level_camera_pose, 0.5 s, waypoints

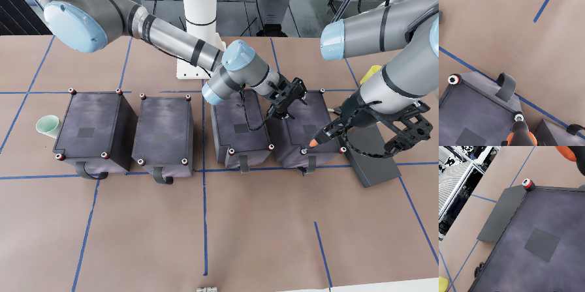R 298 516 374, 78 61 -9, -56 64 -52, 56. L 305 424 224, -2 100 3, -83 0 -56, 33. Camera 705, 4 91 41, 100 -5 0
R575629344578561491444564448056 L576606306498600503417500444033

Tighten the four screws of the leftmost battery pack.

R574629344578562491443564448056 L575607306502600502412501548010
